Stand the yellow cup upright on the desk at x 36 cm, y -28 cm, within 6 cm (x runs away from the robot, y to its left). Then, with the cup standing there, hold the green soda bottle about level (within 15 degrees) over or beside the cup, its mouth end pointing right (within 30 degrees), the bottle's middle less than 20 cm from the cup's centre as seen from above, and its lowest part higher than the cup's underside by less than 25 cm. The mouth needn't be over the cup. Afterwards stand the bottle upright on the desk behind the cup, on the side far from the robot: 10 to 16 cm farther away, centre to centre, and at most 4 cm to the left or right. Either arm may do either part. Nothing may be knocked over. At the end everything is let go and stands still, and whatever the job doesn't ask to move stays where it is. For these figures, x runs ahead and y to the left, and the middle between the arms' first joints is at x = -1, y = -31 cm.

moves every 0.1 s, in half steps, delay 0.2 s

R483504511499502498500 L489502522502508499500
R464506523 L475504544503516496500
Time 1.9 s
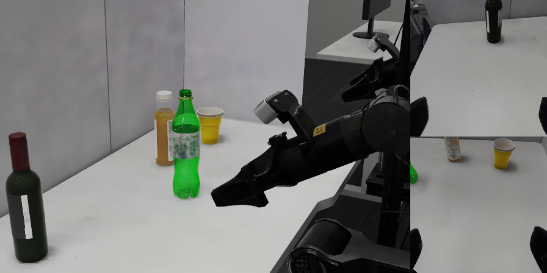C520 R582590568422552534539499592100 L509585427420551532541508591100

R448510534499506498500 L465508567504524495500
R440510540501508497500 L462508583506530495500
R441510542502508499500 L464506584507530496500
R441512542502506499500 L468506586507528496500
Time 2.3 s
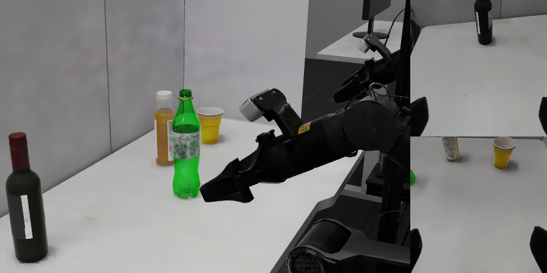C520 R576592572424555535542499591100 L505586435425553540551506586100

R439514543500506500500 L471508587507524496500
R437514544 L471510587507524496500
R438516545501506502500 L476510589507522496500
R439518547501506502500 L480510591508522498500
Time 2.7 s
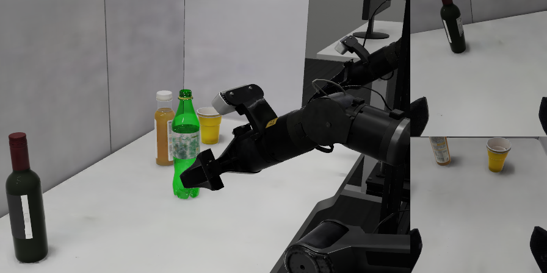C520 R566594578426556538545499589100 L500588448434553553564503577100

R441518548501506502500 L482510592508522498500
R441520548503506501500 L484512591508520498500
R440520549504506503500 L486512590506520499500
R440518549502506504500 L488512590507520501500
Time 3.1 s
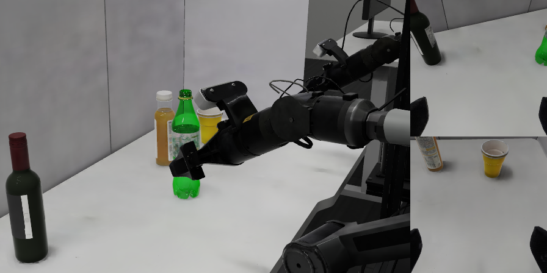C520 R558598585428557539547499588100 L497590461441553561572501569100

R439518552503506505500 L489508593507518501500
R438516554505506506500 L490504595508518503500
R438516554505506506500 L490502595511516503500
R438516554506504508500 L493504596511516503500
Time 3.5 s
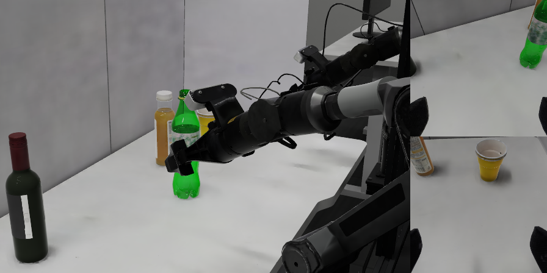C520 R549603592430558541550500587100 L495594475449553568580499560100

R438520554506506508500 L495506595511514503500
R439520556505506509500 L497508594509514504500
R439522556506506508500 L497506596510514506500
R441524555505504509500 L497508596510512506500
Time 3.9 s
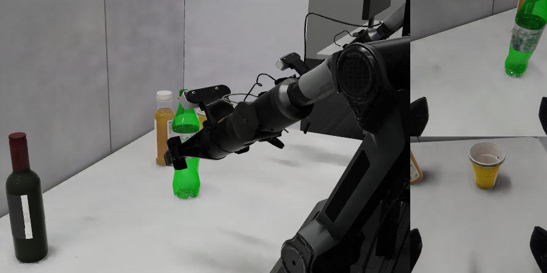C520 R539609600431558543552500585100 L494598489456552573585498553100

R442524553505504511500 L499510595510512506500
R443524552505504511500 L500512592511512508500
R446524548507504510500 L501512589511510508500
R453522544507504510500 L502508582510510506500
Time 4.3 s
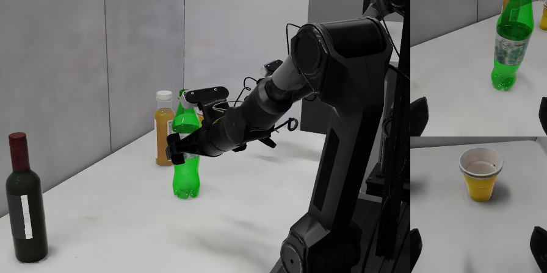C520 R530615608430556545554500584100 L494601504460549578589499546100

R469510532505504509500 L502500555509506504500
R474508529504504507500 L501500546508504503500
R475508526504502507500 L502502544508504503500
R475510526504502507500 L503502546507506505500
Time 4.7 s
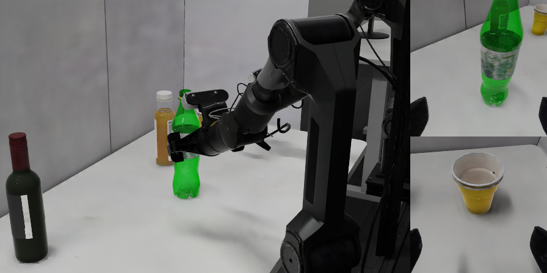C520 R524620613429553547556500583100 L495604515463545581591500541100

R479506524504502507500 L503500541506504504500
R482502518505502504500 L503498532506504504500
R484500517505502504500 L503498528506504504500
R485502514505502504500 L502496526505502502500
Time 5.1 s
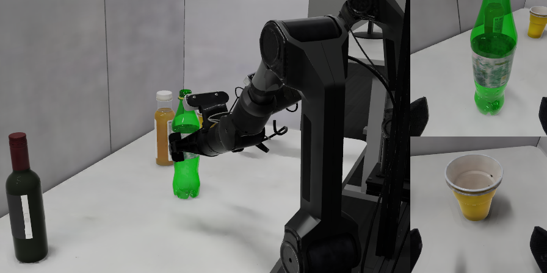C520 R521623616429551548557500582100 L495606521465543583592500539100

R485502514503500505500 L502496526505502502500
R485502514505500504500 L505496527505502502500
R485500514503502505500 L504498525506502504500
R489498513505500504500 L502496521505502502500
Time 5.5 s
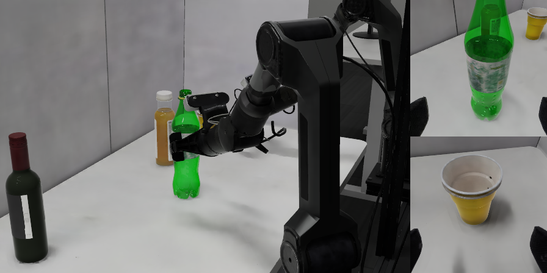C520 R519624618429551549557500582100 L495607524465542584592500538100

R491496509 L499494516
R495494507 L499492512
R495494507 L500492509
R495494507 L499492507
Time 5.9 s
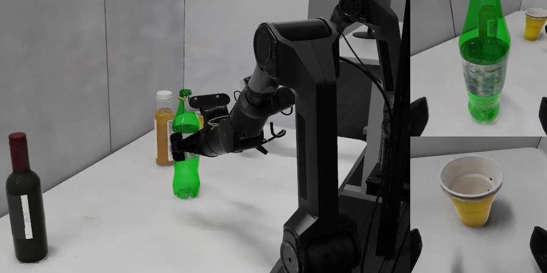C520 R518625618429550549557500582100 L496608525465541584593501538100

R495494507 L499492507
R495494507 L501494506
R495494507 L501494506
R496496506 L501494506
R499496503 L501494506
L501494506
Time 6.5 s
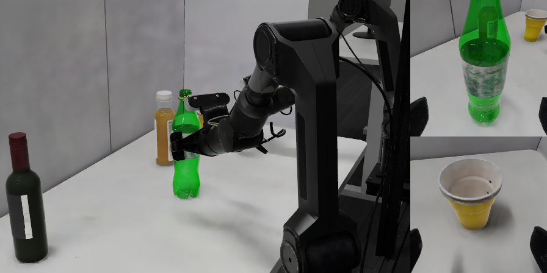C520 R518624619428549550558500582100 L495607526465541584593501538100

L501494506
L500496504
hold
hold
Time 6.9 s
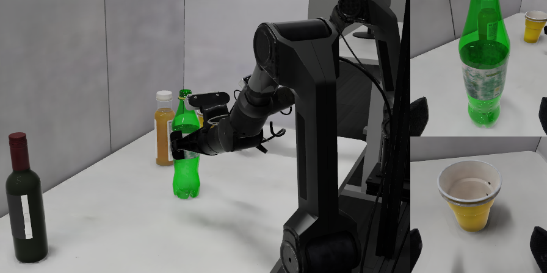C520 R518624619428549550558500582100 L495607526465540585593501538100

hold
L493506522
L484512544
L477520564
L476524566
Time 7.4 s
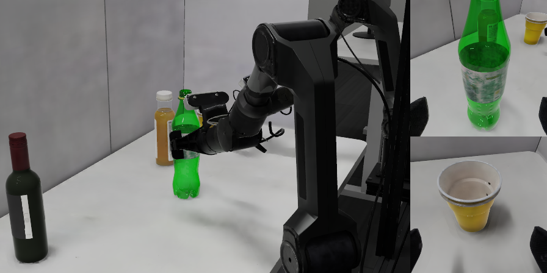C520 R518624619428548550558500582100 L495607528465540585593500538100

L483522549
L484524540497500499494
L487522536496500500494
L489520531496500500495
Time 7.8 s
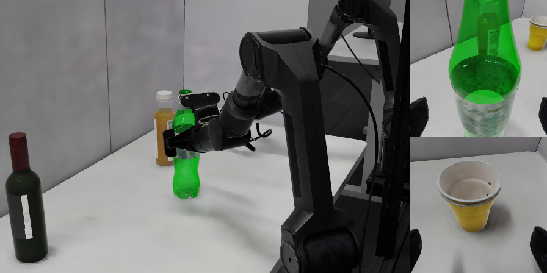C520 R518624619428548550557500582100 L491610539465539585593500538098

L490518525496502500490
L492518520497500499491
L494514514
L496510505496500500489
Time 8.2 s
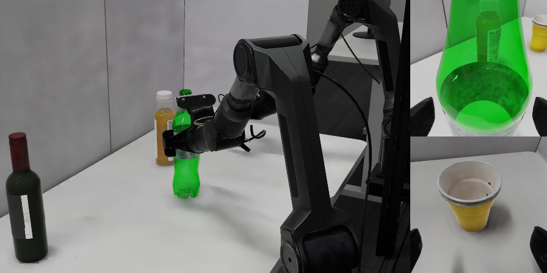C520 R518624619428548550557500582100 L489613544465539585593500538086

L498506501496500500494
L499504498496500500489
L499504498497500499489
L501506497497500499489
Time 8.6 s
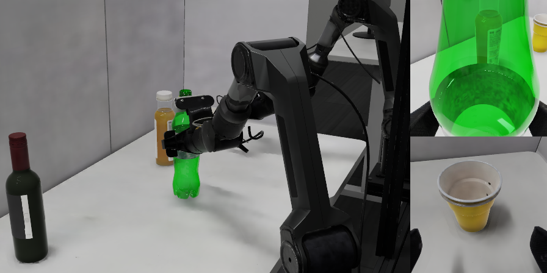C520 R518624619428548550557500582100 L488614546465539585593500537075

L500506496497500499489
L500506496497500499489
L498504496497500499489
L498504496497500499494
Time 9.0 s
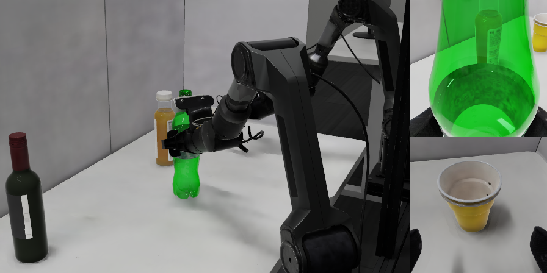C520 R518624619428548550557500582100 L488614546465539585593500537063

L498506496497500499494
L498490496497500499494
L498476496497500499505
L500478496
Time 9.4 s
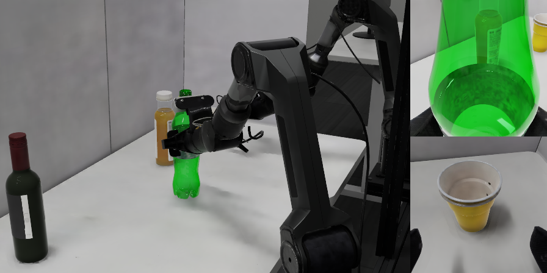C520 R518624619428548550557500582100 L488614546465539585593500537062

L498480496
L498480496
L497480499
L497480499
